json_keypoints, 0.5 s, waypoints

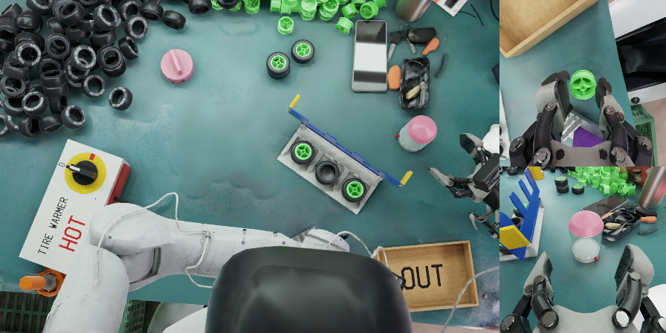R 433 -343 81, 64 75 -17, 76 -65 0, 88. L 161 -154 47, -12 -31 -94, -94 34 1, 31. Camera 167 31 1299, 17 1 -99, 7 -100 0
{"right": {"points": [356.6, -433.5, 101.7, 392.0, -308.4, 81.2, 474.5, -378.5, 81.2]}, "left": {"points": [175.7, -116.1, 160.3, 137.4, -144.8, 47.3, 185.5, -162.3, 47.0]}}

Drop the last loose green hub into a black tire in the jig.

{"right": {"points": [356.6, -433.5, 101.6, 391.7, -308.2, 81.1, 474.7, -378.8, 81.1]}, "left": {"points": [293.9, -67.8, 183.0, 293.8, -110.1, 70.2, 313.3, -105.3, 70.2]}}
